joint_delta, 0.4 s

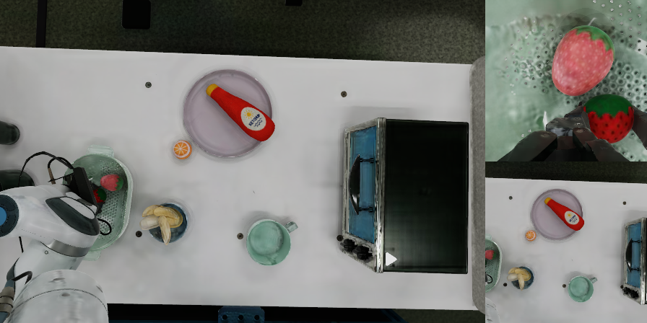R joints 26 39 18 -114 -22 152 127, 433 422 28, 0 0 -100, -93 -37 0, 36. Camera 504 28 935, 4 -2 -100, 2 -100 3

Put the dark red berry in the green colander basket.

R499504500504500501499464
